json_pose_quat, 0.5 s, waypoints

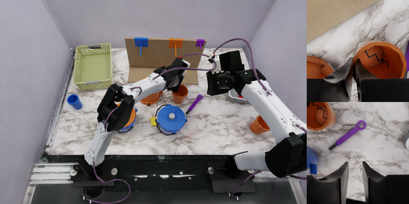R 321 -227 189, 54 13 -83, 23 -97 0, 24. L 415 -75 82, 54 -33 -77, -52 -85 0, 7. Camera -109 44 852, 49 -1 -87, -1 -100 0
{"right": {"position": [0.321, -0.227, 0.189], "rotation": [0.035, -0.950, -0.113, -0.288], "gripper": 0.024}, "left": {"position": [0.415, -0.075, 0.082], "rotation": [0.089, 0.907, -0.254, 0.325], "gripper": 0.007}}

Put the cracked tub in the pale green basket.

{"left": {"position": [0.423, -0.041, 0.199], "rotation": [0.088, 0.906, -0.256, 0.326], "gripper": 0.000}}
